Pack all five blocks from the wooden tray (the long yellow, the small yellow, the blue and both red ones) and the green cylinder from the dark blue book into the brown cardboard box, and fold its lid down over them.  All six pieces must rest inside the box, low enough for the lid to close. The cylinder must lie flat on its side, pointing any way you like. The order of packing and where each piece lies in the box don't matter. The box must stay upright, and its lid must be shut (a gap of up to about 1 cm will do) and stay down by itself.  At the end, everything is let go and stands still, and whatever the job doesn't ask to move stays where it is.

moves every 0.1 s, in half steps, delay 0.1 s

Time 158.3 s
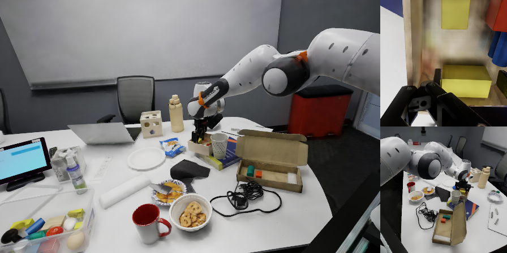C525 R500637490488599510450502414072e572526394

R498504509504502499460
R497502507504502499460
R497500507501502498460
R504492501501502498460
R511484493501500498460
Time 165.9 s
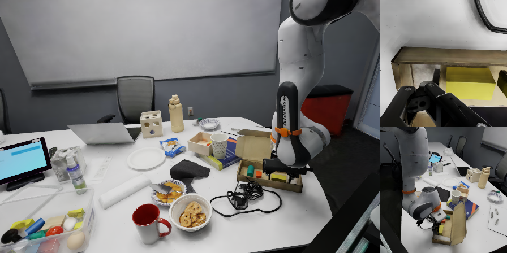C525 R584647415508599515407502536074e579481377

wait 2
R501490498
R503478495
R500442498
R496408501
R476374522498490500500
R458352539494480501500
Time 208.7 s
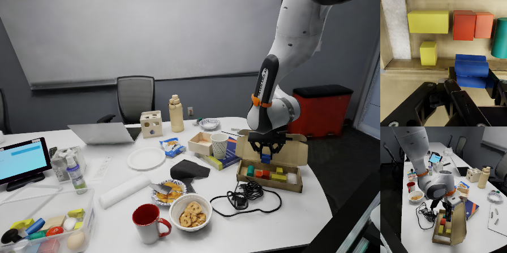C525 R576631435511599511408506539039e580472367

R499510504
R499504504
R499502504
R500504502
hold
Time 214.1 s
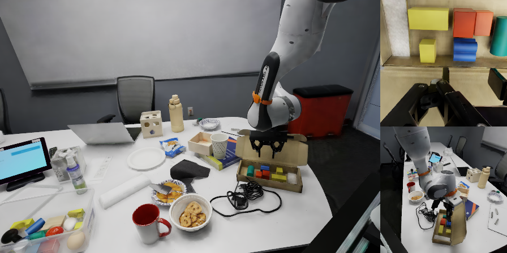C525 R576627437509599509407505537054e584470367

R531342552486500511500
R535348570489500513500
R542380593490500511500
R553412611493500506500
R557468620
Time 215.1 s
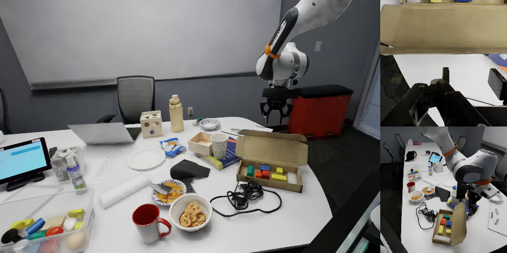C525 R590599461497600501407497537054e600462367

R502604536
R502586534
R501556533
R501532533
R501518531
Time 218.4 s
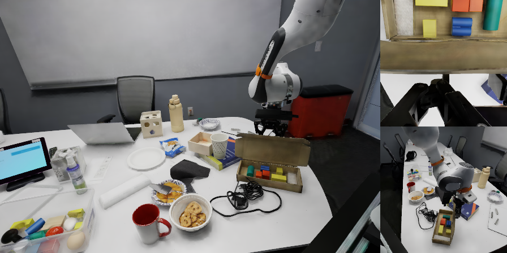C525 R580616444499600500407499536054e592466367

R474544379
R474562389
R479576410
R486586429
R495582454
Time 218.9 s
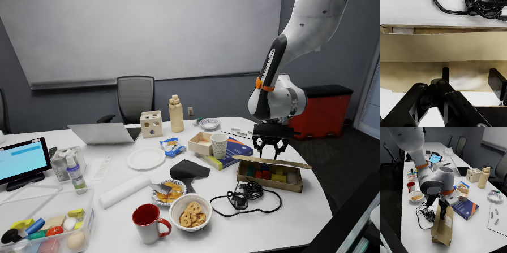C525 R572624424499600501407499537054e589465363

R503574470
R506564482
R504556489
R499552496
R498550499
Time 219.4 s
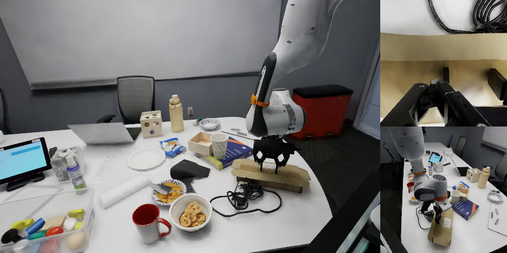C525 R572635417500600501407500537054e585470369

R498538500
R499528502
R499520504
R499514504
R499512504
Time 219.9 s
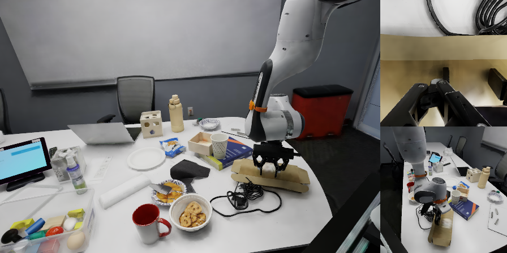C525 R572639417500600500407500537054e583474372

R501510504
R500508502
R500506502
R500506502
R500506502
R500504502
R500504502
R500504502
R500504502
R500504502
R500504502
R500504502
R500490502
R500478502
R501436498500498500534
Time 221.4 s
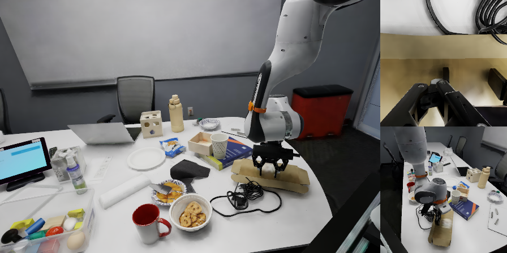C525 R572640417500600500407500537054e583474372

R504396493500498500534
R502358481498500500532
R502334463497502503522
R500354447493504506513
R501384436491506506500
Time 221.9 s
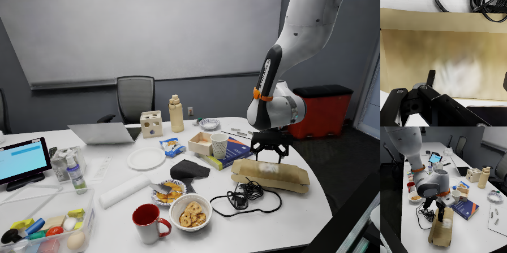C525 R572625423503600504406501534086e586466362

R506428437491506506500
R508460445491506504500
R507480451492504502500
R506488455492504502500
R505490460492504502500
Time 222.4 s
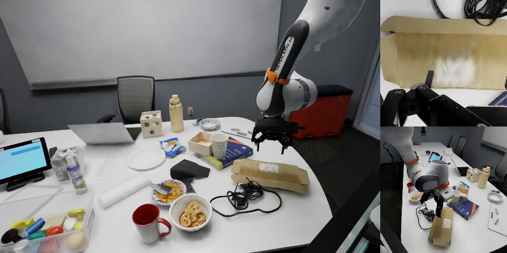C525 R572614420500600504406499535088e596458354

R503488462494504501500
R501488469494504501500
R499488478
R497490488
R500494498
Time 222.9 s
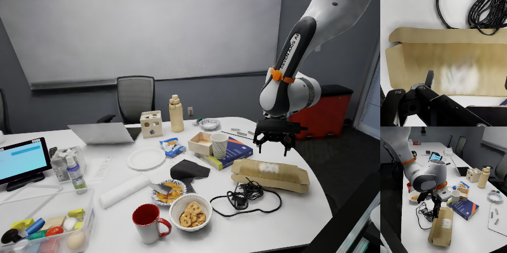C525 R573613415501600500407500537088e599456352

hold
R501502504
R501504504
R501504504
R501504504
R501504504
R501504504
R501504504
R501504504
R501504504
R499504504
R499502504
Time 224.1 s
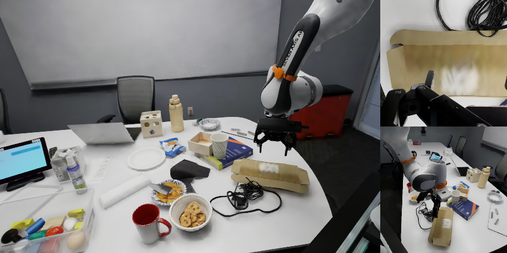C525 R573613414500600500407500537088e600456351

R497500505
R497500505
hold
hold
hold
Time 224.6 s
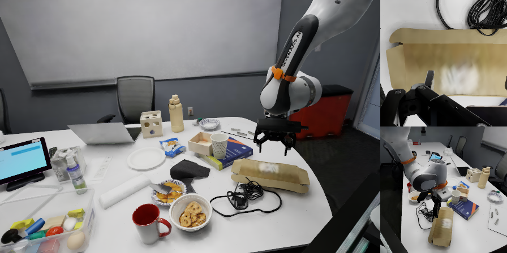C525 R573613415500600500407500537088e600456352

hold
hold
hold
hold
hold
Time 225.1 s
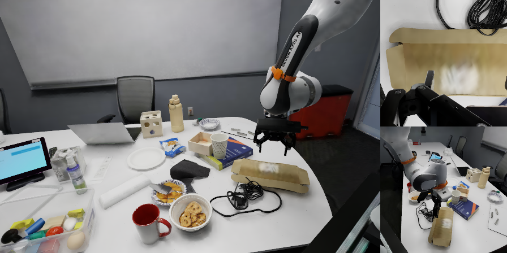C525 R573613415500600500407500537088e600456352

done
